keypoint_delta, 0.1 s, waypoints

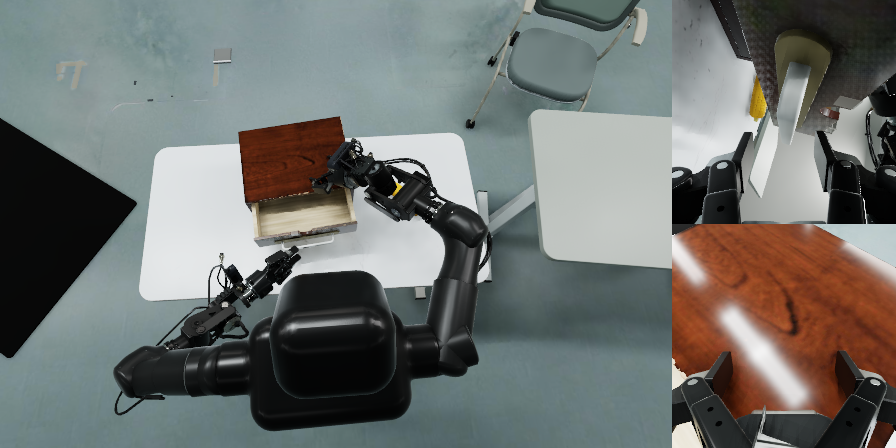R -63 980 500, -62 64 46, 60 0 80, 87. L -135 1047 252, 71 16 68, -4 -96 26, 47. Camera 1193, -1 95 31, 100 1 0

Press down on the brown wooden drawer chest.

R500506500500501499501500499 L519500519499502498500493501
